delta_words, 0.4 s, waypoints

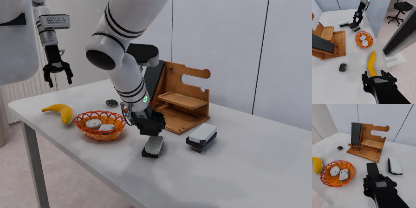R -17 296 614, 18 76 62, 96 1 -28, 50. L -347 253 892, 26 91 -33, -79 0 -61, 61. Camera 371, 0 35 94, 100 0 0

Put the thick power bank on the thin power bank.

R right 3 down 7 near 27 ccw 3 close 15 L right 0 tipaway 0 open 1
